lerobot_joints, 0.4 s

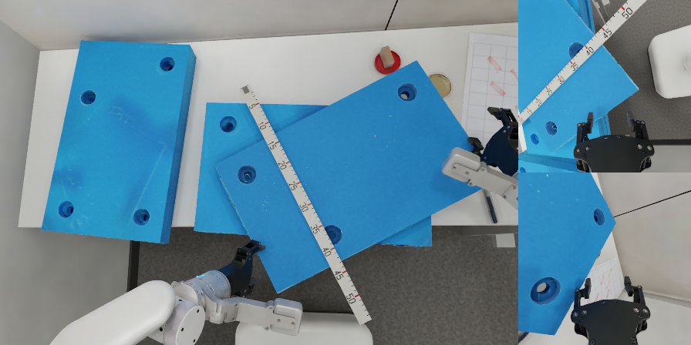R joints 67 52 -81 -68 10 14 19, 676 -350 190, 80 11 -60, 60 -23 76, 62. L joints -91 48 106 -107 -30 33 -39, 420 89 170, 22 -36 -91, -94 17 -29, 62. Camera 460 4 894, 19 11 -98, 0 -99 -11
{"right_j1.pos": 67.1, "right_j2.pos": 52.4, "right_j3.pos": -80.8, "right_j4.pos": -68.0, "right_j5.pos": 10.4, "right_j6.pos": 14.0, "right_j7.pos": 19.4, "right_grip.pos": 88, "left_j1.pos": -90.7, "left_j2.pos": 47.9, "left_j3.pos": 106.3, "left_j4.pos": -107.1, "left_j5.pos": -29.9, "left_j6.pos": 33.4, "left_j7.pos": -39.1, "left_grip.pos": 88}

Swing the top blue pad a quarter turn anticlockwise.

{"right_j1.pos": 62.4, "right_j2.pos": 57.3, "right_j3.pos": -77.2, "right_j4.pos": -81.3, "right_j5.pos": 18.1, "right_j6.pos": 28.3, "right_j7.pos": 12.8, "right_grip.pos": 88, "left_j1.pos": -91.2, "left_j2.pos": 46.2, "left_j3.pos": 107.7, "left_j4.pos": -99.6, "left_j5.pos": -23.7, "left_j6.pos": 23.2, "left_j7.pos": -39.3, "left_grip.pos": 88}
